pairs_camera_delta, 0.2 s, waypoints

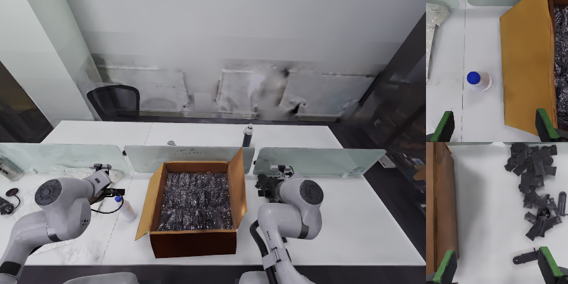R 275 241 838, -2 29 96, 100 1 2, 91. L -455 231 812, -3 28 96, 100 -1 4, 91. Camera 1152, 3 -70 -72

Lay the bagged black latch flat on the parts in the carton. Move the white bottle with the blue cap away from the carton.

R: position x=+4 y=+10 z=+5 rotation rx=-0.5 ry=-1.9 rz=-3.1 | L: position x=-6 y=+5 z=+11 rotation rx=-1.5 ry=+1.0 rz=+1.4 grip=-5
